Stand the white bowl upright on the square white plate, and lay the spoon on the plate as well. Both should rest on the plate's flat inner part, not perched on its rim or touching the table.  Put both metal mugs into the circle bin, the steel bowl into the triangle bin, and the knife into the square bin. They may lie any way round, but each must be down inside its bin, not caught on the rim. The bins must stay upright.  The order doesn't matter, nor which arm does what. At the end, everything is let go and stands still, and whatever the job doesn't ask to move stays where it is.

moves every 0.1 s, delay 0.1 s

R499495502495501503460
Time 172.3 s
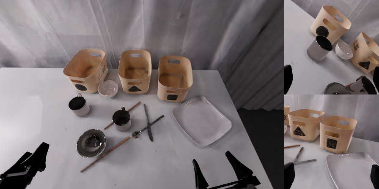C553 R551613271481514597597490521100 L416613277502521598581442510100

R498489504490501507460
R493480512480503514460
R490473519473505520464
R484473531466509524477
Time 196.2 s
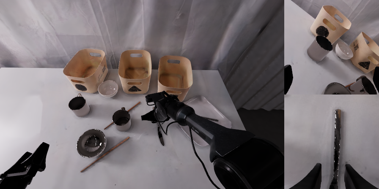C553 R516652323494596528598500520030 L416613277502521598581442510100

R503529503
R503526502
R503522501
R504521500
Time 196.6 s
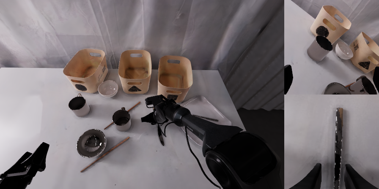C553 R516658324494596528598500520030 L416613277502521598581442510100

R504516499
R504513499
R504510499
R504509499
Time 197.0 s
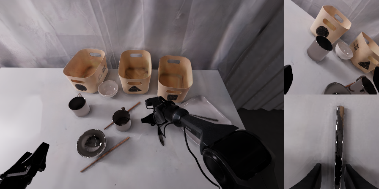C553 R516660325494596529598500520030 L416613277502521598581442510100

R504509498499501500470
R504509499499501500470
R503508499499501500485
R503507498498501500491
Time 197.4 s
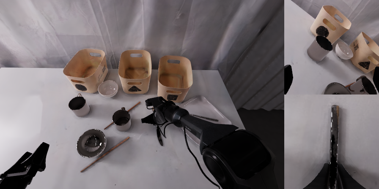C553 R516661325494596529598501519010 L416613277502521598581442510100

R503507498498501500491
R503507498499501499491
R503499498
R503491498
R503484497
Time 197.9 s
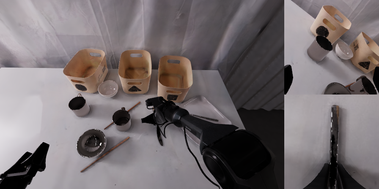C553 R517660324494596528598500519010 L416613277502521598581442510100

R502477498
R501475501
R500476501
R500484501
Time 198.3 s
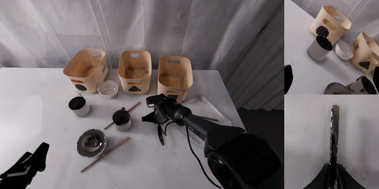C553 R517655324496596528598499518010 L416613277502521598581442510100

R500490500
R500494501
R500496501
R500496501
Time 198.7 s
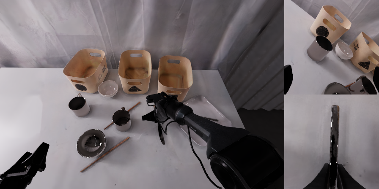C553 R518653324496596527598499518010 L416613277502521598581442510100

R499495501
R499496501
R500496501
R500496501
R499496501
R500496501
R500495502
R499496501
R499496501
R499495501
R499495501
R499496501
R499496501
R499496501
R499496501
R499495501
R500496501
R500497501
R500498501
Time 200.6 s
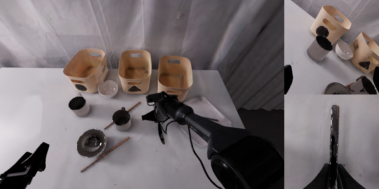C553 R517652324496596528598499518010 L416613277502521598581442510100

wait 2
R501489500
R502479499
R503459501501499501491
R503444504503498502491
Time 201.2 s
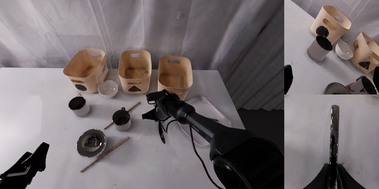C553 R518648324495596528598499518010 L416613277502521598581442510100

R503434515506496503491
R503430525508495503491
R504436539511493503491
R505442548513492503491
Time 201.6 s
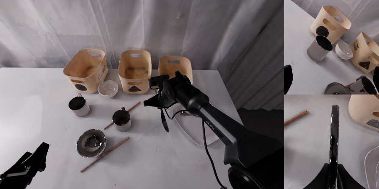C553 R519623332490592537597501523010 L416613277502521598581442510100

R507453557515491503491
R509465563516491502491
R514473567517491500491
R518477570518491499491
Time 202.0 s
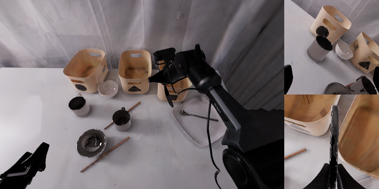C553 R522607353483583553595499533010 L416613277502521598581442510100

R523482570520492497491
R528485568520492496491
R528497559517493495491
R527507551514494495491
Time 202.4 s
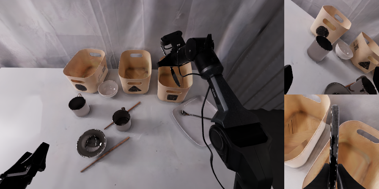C553 R531601375481571568591487540010 L416613277502521598581442510100

R518525536507496496491
R511537526501498497491
R503544517497499499491
R500547511495500499491
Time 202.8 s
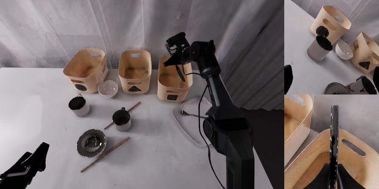C553 R537612384481570569589482542010 L416613277502521598581442510100

R500548507493500500491
R500549506493500500491
R500551505493500500491
R501551503493500500491
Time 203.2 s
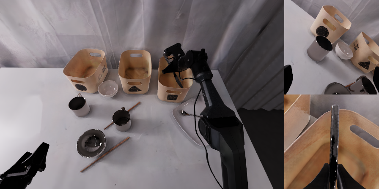C553 R537626385482576563589485544010 L416613277502521598581442510100

R501549502493500500491
R501549501493501500491
R501541501494501500491
R501531501496501500491
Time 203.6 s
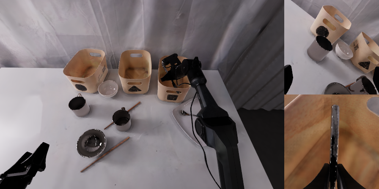C553 R538643384482582555589489545010 L416613277502521598581442510100

R501520501
R500514501499500500491
R500510502
R500505502
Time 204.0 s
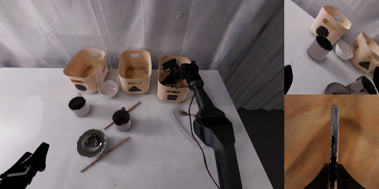C553 R538648384483583552589490545010 L416613277502521598581442510100

R500503502500500500517
R500503502501500500517
R500503502500501500512
R500505501
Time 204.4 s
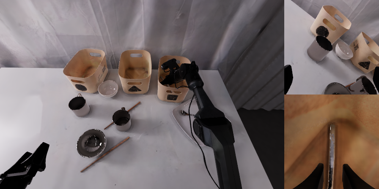C553 R538648384483583553589490545025 L416613277502521598581442510100

R500504501
R500507499
R500508499
R500508499
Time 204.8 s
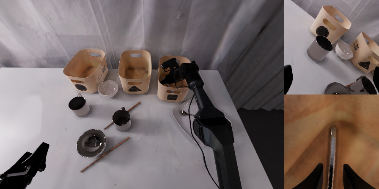C553 R538647385482583554589490545025 L416613277502521598581442510100

R500508499
R501508499
R500508499
R500508499
R501508499
R500508499
R500508499
R501507500
R500507500
R500507499
R500507499
R500508499
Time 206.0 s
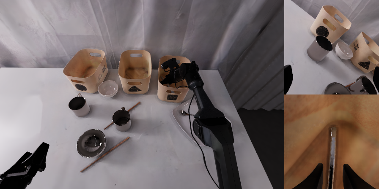C553 R538647385482583553589490545025 L416613277502521598581442510100

R500507500
R501507500
R500506500
R500507499
R501507499
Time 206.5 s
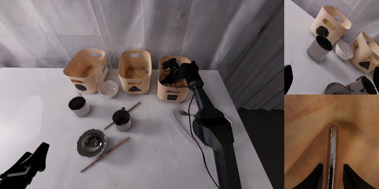C553 R538647385482583553589490545025 L416613277502521598581442510100

R500508499
R500505500
R501505500
R500505500
R500505500
R501505500
R500505500
R500494501502500500500 L504501502494502501460
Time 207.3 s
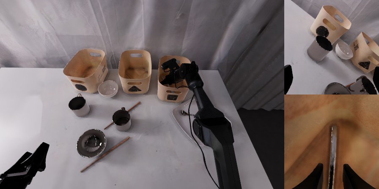C553 R538648384482583553589490545025 L416613277502521598581442510100

R500484502504500500500 L507503504489505503460
R501465503507501501500 L514506508477510507460
R502449505510501501500 L520509512468514509471
R517439499509504501500 L523515515461518512484
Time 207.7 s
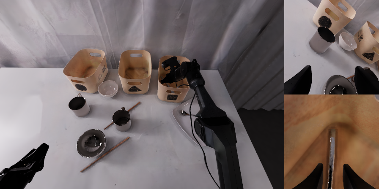C553 R538640385482581556589488545025 L419615280508541591584449516041

R531436493507508502500 L523521517458520513495
R546439484505512502500 L522528517457521514500
R553442477504514502500 L521531517457521514500
R555448469503515502500 L517532514461519513500
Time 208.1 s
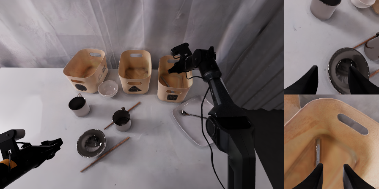C553 R549617380486576563593488535025 L427623286516580557594470516036

R554450464504515501500 L513531511466517512500
R552454458504516501500 L509525506475513509500
R551457453504516501500 L507519503482510507500
R548463446503516502500 L504509500490506504500
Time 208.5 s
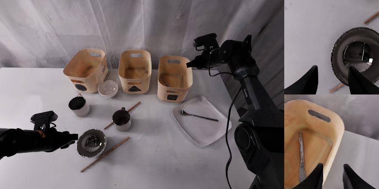C553 R566600366497574567598488518025 L430632290512596526598485509036

R547468442503516502500 L502504499495503502500
R543474437503517502500 L501501498497502501500
R540479434504517501500 L501501498
R535486429504517501500 L501500498
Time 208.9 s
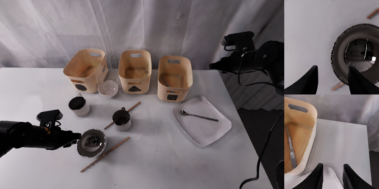C553 R580589344507572569599490500025 L431633290511597523599486508036

R532491427504517501500
R527498425503517501500
R523504424503517501500
R518512423503517501500
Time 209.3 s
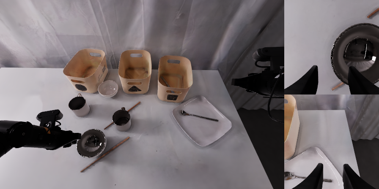C553 R589586317520570569598492481025 L431633290511597522599487508036

R514519424504517501500
R510527426504517501500
R507533428504517501500
R504540432504517501500
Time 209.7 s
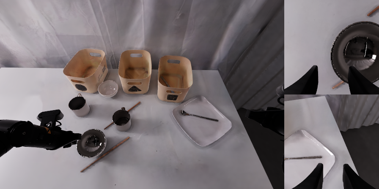C553 R591593290532568566592494462025 L431633289511597521599487507036

R501545435504517501500
R500544446503515501500
R500542456503514501500
R500531471502510500500
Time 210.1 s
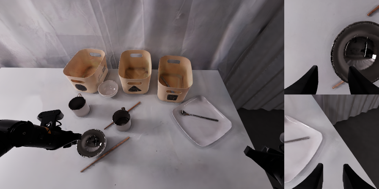C553 R590606270542565563584497446025 L431633289511597521599487507036

R501524481502507500500
R502513491501504499500
R503506497
R502502500
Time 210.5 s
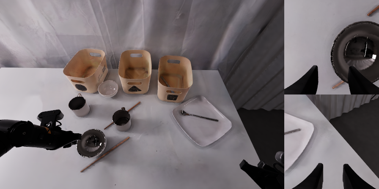C553 R590612265546565561580498441025 L431633289511597521599487507036

R502502501
R502502501
R502503501
R501503502
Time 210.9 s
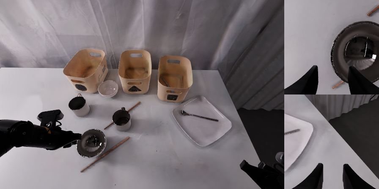C553 R590612265547564560580497441025 L431633289511597521599487507036

R501503502
R501502502
R501502502
R501503502
R501502502
R501502502
R501503502
R501502502
R501503502
R501503502
R501502502
R501503502
R501503502
R501503502
R501503502
R501503501
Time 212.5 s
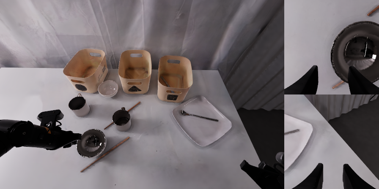C553 R590612265547564561580498440025 L431633289511597521599487507036

R501502501
hold
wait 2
L502509504
L503518507
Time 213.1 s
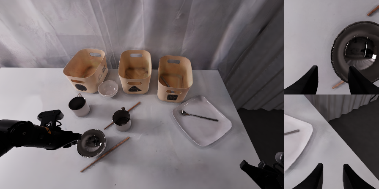C553 R590612265547564561580497441025 L431634289511597521599487507036

L504530511
L505538512
L504534509
L503527507
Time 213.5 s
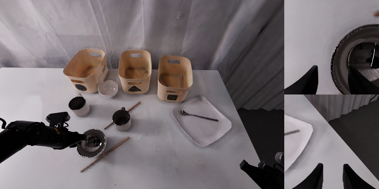C553 R590612265547564561581497441025 L432645292510598519599489506036

L503519505
L502515503
L502509502
L501505501
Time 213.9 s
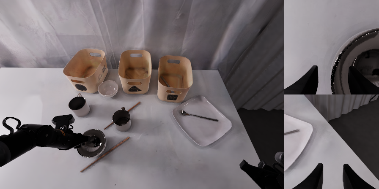C553 R590612265547564561581497441025 L432650293510597520599489505036

L501502500502499499464
L501501500501499499464
L501501500501499499480
L501501500501499499493
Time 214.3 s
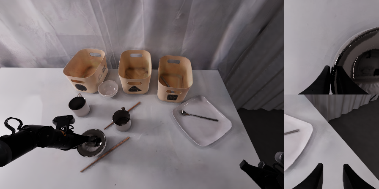C553 R590612265547564561581497441025 L432650293510597520599489505007

L501501500501499499493
L501501500501499499493
L501497500
L501493500
L501485500
L501478500
L501474501
L500474502
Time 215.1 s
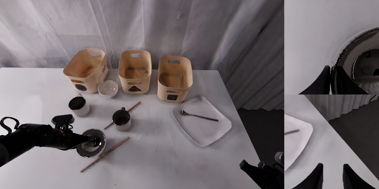C553 R590612265547564561581497441025 L433646292511597520599488505007

L499481502
L499488502
L499492502
L499493502
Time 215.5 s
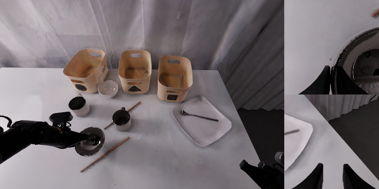C553 R590612265547564561581497441025 L433643292511598519599488504007

L499493502
L499493503
L499493503
L499494502
L499494502
L499494502
L499493503
L499494503
L499495502
L500495502
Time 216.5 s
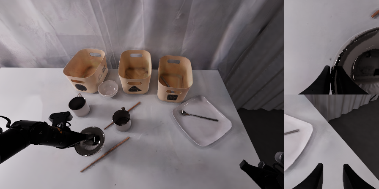C553 R590612265547564561581497441025 L433643292511597520599488505007

L500495502
L500496502
L499496502
L499495502
L499495502
L500496502
L500496502
L500496502
L499496502
L499496502
L500496502
L500485503
L500475504503500500494
L501458518507505502494
L503447530511509504494
L505442547515513506494
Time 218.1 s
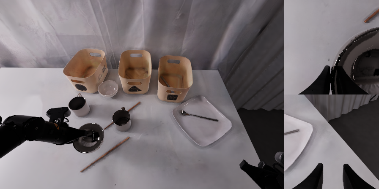C553 R590612265547564561581497441025 L434632297510596524599489501007

L507443557517516508494
L510449564518518510494
L513456567519519511494
L516460570519519512494
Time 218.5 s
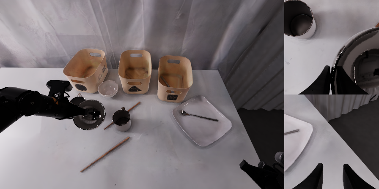C553 R590612265547564561581497441025 L437615318508590542598500480007

L518461572521519513494
L522462575523519513494
L525463576524520514494
L529465577525520515494
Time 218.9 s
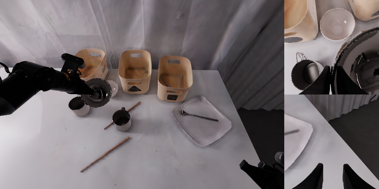C553 R590612265547564561581497441025 L444604342507581559590520462007

L532465576526520515494
L537466575528520516494
L540467573529520517494
L546469570531521519494
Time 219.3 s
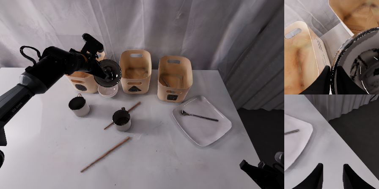C553 R590612265547564561581497441025 L455597367510564576574547451007

L549471567532521521494
L554477561533521523494
L556483554534521524494
L550498541529517521494
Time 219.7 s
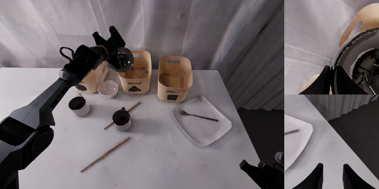C553 R590612265547564561581497441025 L472594388518540590546577456007

L543509530524514518494
L527521519513509512494
L516527513506505508494
L508530508501503504494
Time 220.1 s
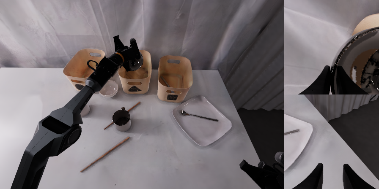C553 R590612265547564561581497441025 L483604396524531592527589463007

L503531507499502502494
L502531506498501502494
L501533506497501502494
L501526504
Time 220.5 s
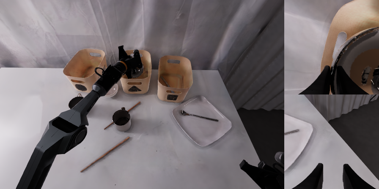C553 R590612265547564561581497441025 L484621397523537590521588458007

L500518503499500500494
L500507502500500498494
L501501502501501498494
L501494502502501498494
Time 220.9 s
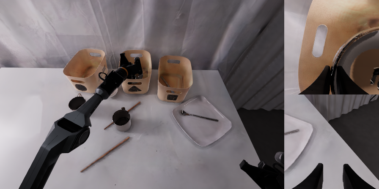C553 R590612265547564561581497441025 L484630397522541588519587454007

L501493502502501498494
L501493502502500498540
L501492503502500498540
L500493502502500498540
